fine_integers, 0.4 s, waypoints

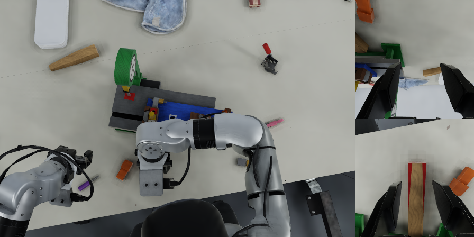R 194 39 48, -26 6 -96, 22 98 0, 38. L 264 199 112, 45 -19 -87, 37 93 -1, 51. Camera 81 8 926, 25 -5 -97, -21 -98 0
19357,3872,4760,-3146,-28553,-475,3839,26440,19874,11162,4970,25885,-1392,5115

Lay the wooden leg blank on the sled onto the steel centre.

18601,4004,1726,-3495,-28558,-493,3885,26450,19864,11159,4973,25881,-1395,5200
